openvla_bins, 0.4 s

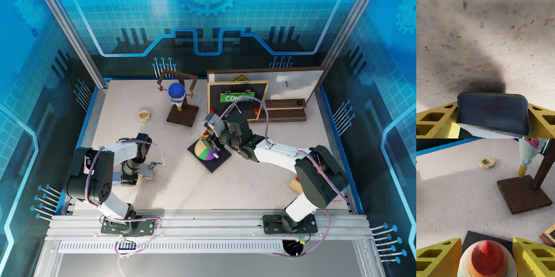R -5 -21 938, -74 -17 65, 52 -75 40, 45. L -349 163 992, -49 51 71, 17 85 -50, 51. Camera 961, -1 -50 -87

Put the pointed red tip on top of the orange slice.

148 133 108 127 125 130 127 139 114 116 140 135 105 123
